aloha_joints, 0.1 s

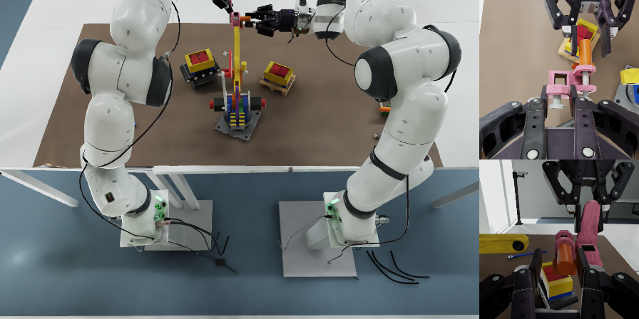R joints 24 17 -11 -109 103 98 -129, 582 -4 299, -1 100 3, 100 1 2, 41. L joints -65 26 54 -76 -51 97 82, 624 64 320, 1 -48 -88, -100 -1 0, 27. Camera -294 6 982, 42 2 -91, 1 -100 -2
[-1.129, 0.457, 0.949, -1.326, -0.888, 1.693, 1.440, 0.30, 0.419, 0.298, -0.196, -1.907, 1.801, 1.717, -2.254, 0.46]

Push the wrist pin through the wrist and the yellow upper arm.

[-1.129, 0.457, 0.949, -1.326, -0.888, 1.693, 1.440, 0.00, 0.418, 0.307, -0.190, -1.894, 1.816, 1.729, -2.260, 0.47]
